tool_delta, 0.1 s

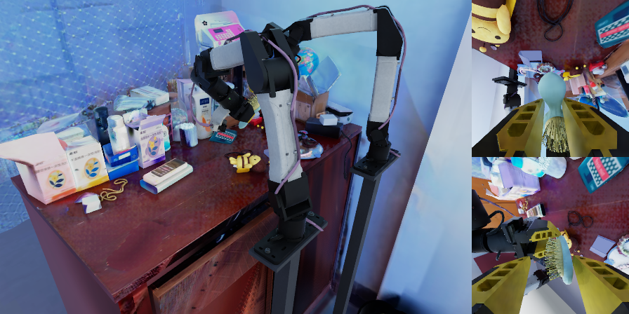R 71 357 1014, -57 71 -42, 56 71 43, 61. L 35 417 985, 57 71 42, -54 -7 84, 24. Camera 564, 0 50 87, 100 0 0

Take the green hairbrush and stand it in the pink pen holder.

R499509507498498503488 L500500500500500500489
